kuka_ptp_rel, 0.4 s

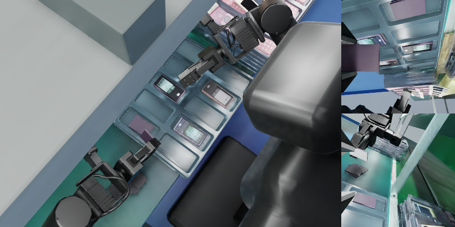R joints 11 -10 -17 -128 -64 89 19, 321 -86 193, 31 89 -33, 39 -43 -81, 59. L joints -58 70 -92 -110 120 42 -15, 278 119 150, -9 -88 -47, -13 -45 88, 41. Camera 146 206 944, 18 -24 -95, -80 -60 0

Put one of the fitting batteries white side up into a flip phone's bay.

R: PTP_REL {A1 -7.79, A2 1.98, A3 13.02, A4 22.97, A5 -11.36, A6 -1.21, A7 -2.31}
R: GRIP(58.1)
L: PTP_REL {A1 8.41, A2 -3.70, A3 -1.04, A4 4.95, A5 -0.58, A6 -8.87, A7 -22.86}
L: GRIP(35.0)
